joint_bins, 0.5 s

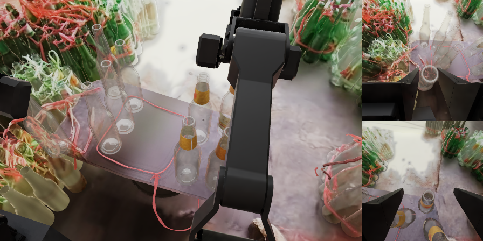R joints 4 95 97 -45 0 0, 459 -195 287, 73 6 -68, 8 -100 0, 86. L joints -4 55 75 -67 1 0, 239 212 298, 68 -6 -73, -7 -100 1, 26. Camera -13 -195 696, 55 16 -82, 29 -96 0

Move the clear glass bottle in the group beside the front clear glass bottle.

128 128 128 128 128 128 255 123 204 163 170 128 128 0
